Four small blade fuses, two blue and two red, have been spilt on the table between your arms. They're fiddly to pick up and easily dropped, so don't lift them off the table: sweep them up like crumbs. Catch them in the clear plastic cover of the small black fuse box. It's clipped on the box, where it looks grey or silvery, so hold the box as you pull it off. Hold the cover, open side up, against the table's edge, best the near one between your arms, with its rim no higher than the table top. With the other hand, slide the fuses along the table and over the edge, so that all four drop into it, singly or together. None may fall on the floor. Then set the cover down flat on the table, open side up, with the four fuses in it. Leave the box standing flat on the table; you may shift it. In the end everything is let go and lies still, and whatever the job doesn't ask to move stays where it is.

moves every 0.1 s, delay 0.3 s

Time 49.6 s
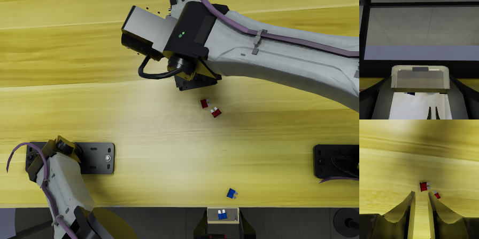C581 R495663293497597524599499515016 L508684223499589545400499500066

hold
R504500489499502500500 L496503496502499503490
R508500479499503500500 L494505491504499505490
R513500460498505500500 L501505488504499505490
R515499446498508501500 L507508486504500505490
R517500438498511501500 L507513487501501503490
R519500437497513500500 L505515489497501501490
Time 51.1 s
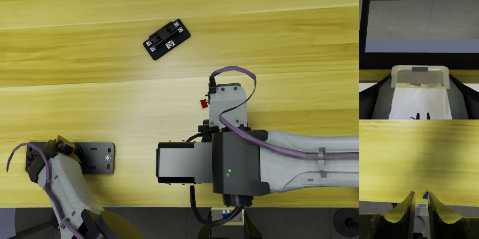C581 R509662249497598521600502504016 L510681223499587549400499500066

R507504493498506497500 L506510503
R506503494498504497500 L506509503
R506503495498503496500 L506509503
R506503495498503496500 L506509503
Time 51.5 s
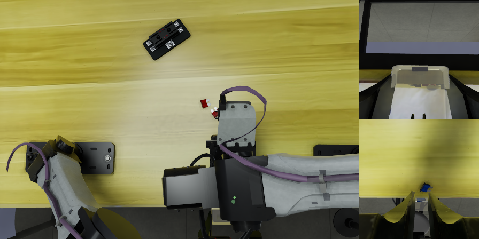C581 R510664245499598522600502499016 L510681223500588547400500500066

R507503495498503496500 L506509503
R506503495498502496500 L506509503
R507503495498502496500 L506509503
R506503496499501496500 L506509503
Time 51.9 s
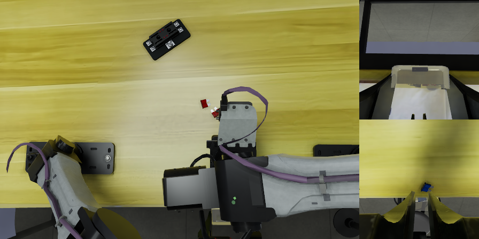C581 R510664245499598522600502497016 L510681223500588547400500500066

R505503497499501497500 L506509503
R503503499 L506509503
R502503500 L506509503
R501502500 L506509503
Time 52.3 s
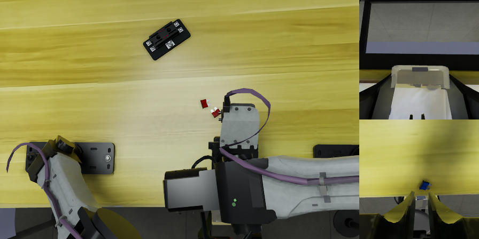C581 R511664244501598520600500496016 L510681223500588547400500500066

R500502501 L506509503
L506509503
L506509503
L506509503
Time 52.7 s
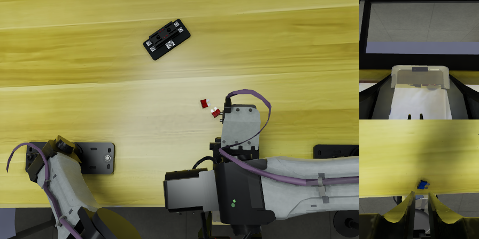C581 R512664244502598520600499496016 L510681223500588547400500500066

L506509503
L505509501
L504509500
L504511498499500500490
L504514496
L505517495
L506520493
L506520495
L506520496
L506520499
L506520502
L506520503
L506520503
L505518503
L505517503
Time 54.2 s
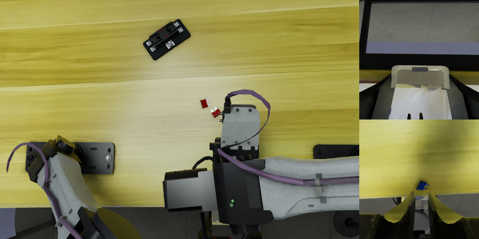C581 R512664244503598520600498496016 L510682223500588547400501500066

L504517503
L504517503
L504517503
L504517503
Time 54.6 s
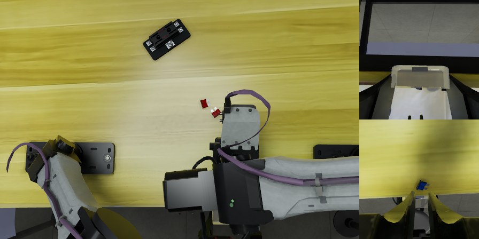C581 R512664244503598520600498496016 L510682223501588547400501500066

L504516503
L504516503
L503515501
L503513500500500501490
L503514498
L502514496500500500490
L503518495
L504523494
L504523494
L504524494
L504524497
L504524501
L504523502
L504523503
L503521503
L503520503
L502520503
L502519503
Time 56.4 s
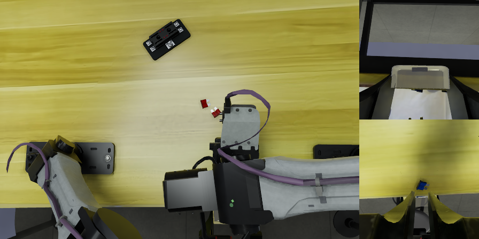C581 R512664244503598520600498496016 L511683223502588547400503500066

L502519503
L502519503
L502519503
L502519503
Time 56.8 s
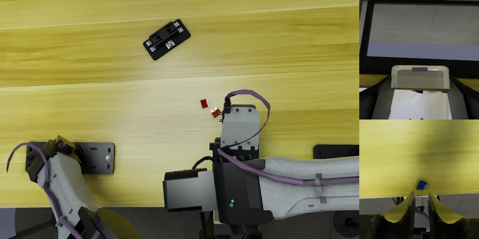C581 R511664244502598520600499496016 L511684223502588547400503500066

R494505499500501502500 L502519503
R489511498500503505500 L502519503
R489519498500504505500 L502519503
R493527499500506503500 L502519503
R500530500500505501500 L502519503
R502528500500505500500 L502519503
R501522499500504501500 L502519503
R501519499500503501500 L502519503
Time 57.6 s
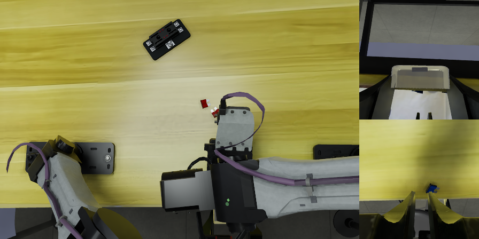C581 R508670244499598520600502494016 L511684223502588547400503500066

R503517499 L502519503
R504516499 L502519503
R502511496 L502519503
R501507492 L502519503
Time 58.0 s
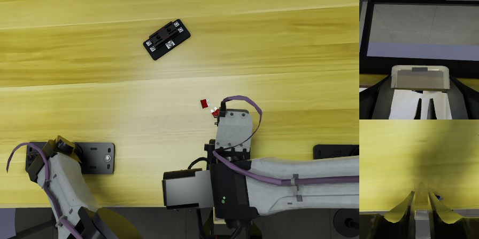C581 R508674244498598520600503493016 L511684223502588547400503500066

R504504487 L502519503
R505501485500503498500 L502519503
R504500483500503498500 L502519503
R503500483500504498500 L502519503
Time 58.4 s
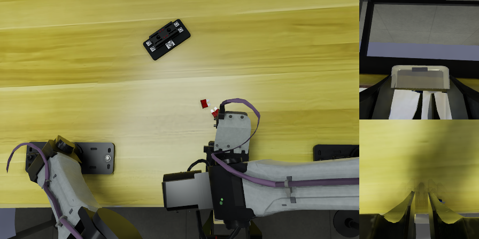C581 R507676241498598520600503493016 L511684223502588547400503500066

R501502482499504499500 L502519503
R498502481498504500500 L502519503
R499503481495503501500 L502519503
R500503481492503501500 L502519503
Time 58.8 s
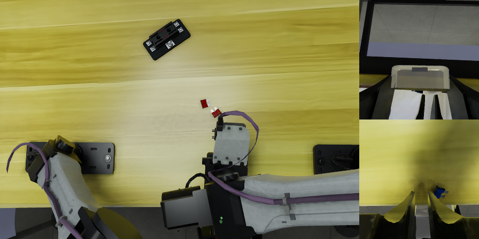C581 R506676236497598519600504494016 L511684223502588547400503500066

R501501481490503501500 L502519503
R501500480488502502500 L502519503
R504495485490501501500 L502519503
R508490490493500500500 L502519503
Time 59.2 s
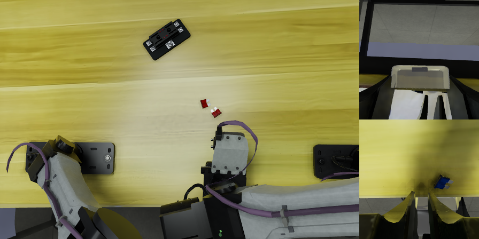C581 R505676232496599516600505493016 L511684223502588547400503500066

R515491497496501496500 L502519503
R522492501498502492500 L502519503
R515485522500500492500 L502519503
R505476541501497495500 L502519503
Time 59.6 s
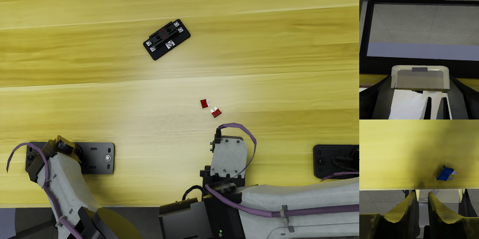C581 R505675230496599511600505493016 L511684223502588547400503500066

R491473567502494498500 L502519503
R485474582504489498500 L502519503
R484477589507484498500 L502519503
R483482589508481496500 L502519503
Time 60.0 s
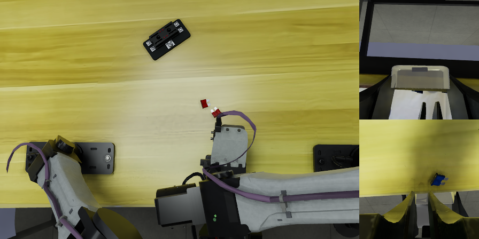C581 R503670244499599511600502491016 L511684223502588547400503500066

R486488587508480494500 L502519503
R486488587508480493500 L502519503
R489489580508481494500 L502519503
R491490572507482494500 L502519503
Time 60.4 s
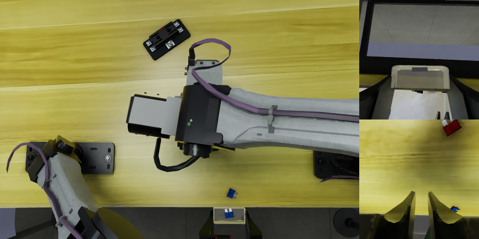C581 R493663270495598517600505501016 L511684223502588547400503500066

R506499540504486494500 L502519503
R517506514502490494500 L502519503
R525512494500493494500 L502519503
R526512487500496496500 L502519503
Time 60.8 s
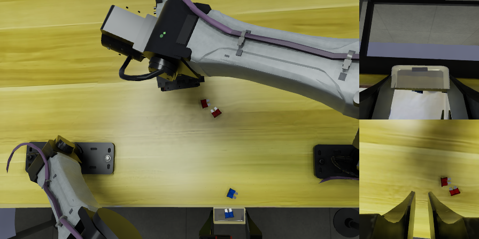C581 R486659295493597524599504514016 L511684223502588547400503500066

R517502491 L502519503
R508493495503499504500 L502519503
R500490499504499505500 L502519503
R499493499503499504500 L502519503
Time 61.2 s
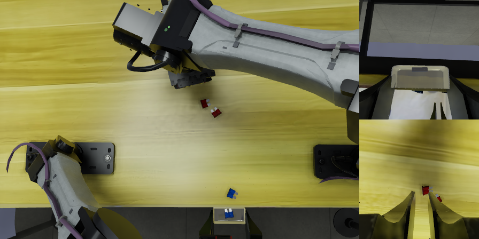C581 R496665293502598520598494519016 L511684223502588547400503500066

R501495498503499503500 L502519503
R501495498503499503500 L502519503
R502494498502499503500 L502519503
R501493498502499503500 L502519503
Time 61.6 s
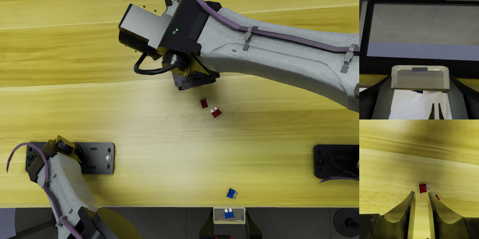C581 R495664293499598522598497520016 L511684223502588547400503500066

R500493499502500503500 L502519503
R499496499 L502519503
L502519503
R501502500 L502519503
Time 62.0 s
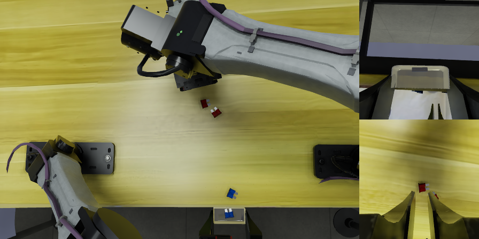C581 R495663293497597523598498520016 L511684223502588547400503500066

R501502500 L502519503
L502519503
L502519503
L502519503
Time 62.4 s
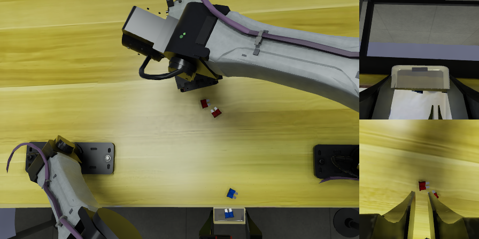C581 R496663292497597524598498521016 L511684223502588547400503500066

R505501491500502500500 L502519503
R509503481501504500500 L502519503
R518504460501509500500 L502519503
R523504445502514501500 L502519503
R527505436502518502500 L502519503
